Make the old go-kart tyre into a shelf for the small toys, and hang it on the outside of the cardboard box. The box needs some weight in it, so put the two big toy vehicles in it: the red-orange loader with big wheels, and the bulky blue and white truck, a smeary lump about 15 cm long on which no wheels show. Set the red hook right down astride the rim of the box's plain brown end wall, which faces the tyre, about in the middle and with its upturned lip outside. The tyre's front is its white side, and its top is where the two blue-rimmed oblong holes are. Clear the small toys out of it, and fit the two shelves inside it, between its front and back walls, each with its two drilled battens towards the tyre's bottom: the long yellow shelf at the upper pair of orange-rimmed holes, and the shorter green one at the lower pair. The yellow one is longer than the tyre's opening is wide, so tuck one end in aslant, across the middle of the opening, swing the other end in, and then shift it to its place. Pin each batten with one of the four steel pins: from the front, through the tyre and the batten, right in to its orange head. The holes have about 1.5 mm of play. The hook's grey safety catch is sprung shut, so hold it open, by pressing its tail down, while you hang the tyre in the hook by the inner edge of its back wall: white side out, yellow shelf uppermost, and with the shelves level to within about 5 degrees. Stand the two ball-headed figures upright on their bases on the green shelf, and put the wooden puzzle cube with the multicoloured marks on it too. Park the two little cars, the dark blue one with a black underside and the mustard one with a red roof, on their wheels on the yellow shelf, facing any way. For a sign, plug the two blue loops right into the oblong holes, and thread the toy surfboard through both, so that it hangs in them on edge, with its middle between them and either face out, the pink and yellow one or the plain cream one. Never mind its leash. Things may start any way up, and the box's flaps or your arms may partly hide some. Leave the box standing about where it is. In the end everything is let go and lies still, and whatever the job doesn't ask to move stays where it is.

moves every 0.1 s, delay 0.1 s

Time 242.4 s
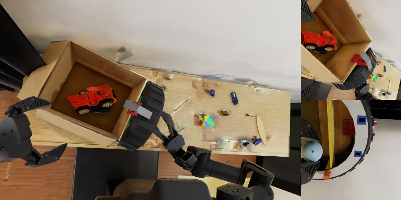C573 R566710252440487579580498561044e677691174 L486658244559577523537500407108e427636156

R486497518
R487497517
R492498511
R494499509
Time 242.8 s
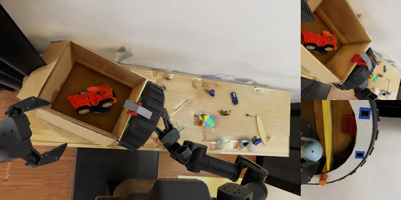C573 R561709258440487579580498560044e673696177 L486658244559577523537500407108e427636156

R493500510
R493499510
R494499508
R495499506
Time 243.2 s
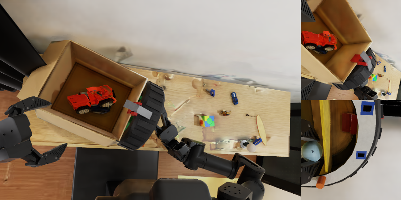C573 R559709261440487579580498560044e671698179 L486658244559577523537500407108e427636156

R496499505
R497500505e497504498
R497501505e497504498
R498501503
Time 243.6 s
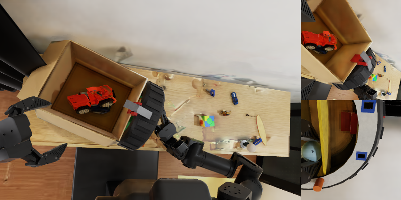C573 R557709263440486579579498561044e670700180 L486658244559577523537500407108e427636156

R498502502
R498503503
R499503502
hold
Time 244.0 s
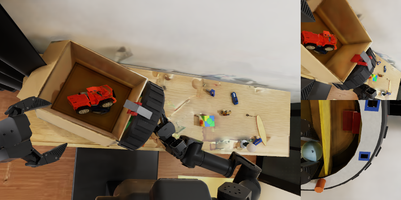C573 R556710265440487579580498560044e669701180 L486658244559577523537500407108e427636156

hold
hold
R500500501500500499514
R500500501500500500510
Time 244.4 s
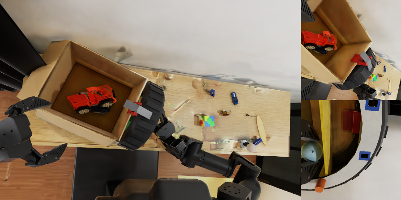C573 R556710265440487579580498560044e669701180 L486658244559577523537500407108e427636156

R500500500499500500508
hold
hold
hold
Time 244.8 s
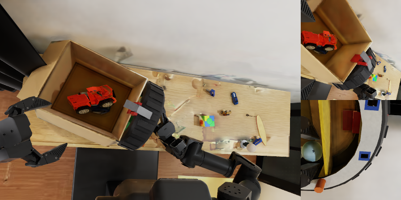C573 R556710265440487579580498560052e669701180 L486658244559577523537500407108e427636156

hold
R504500495
R508500490
R510501486
R510501486
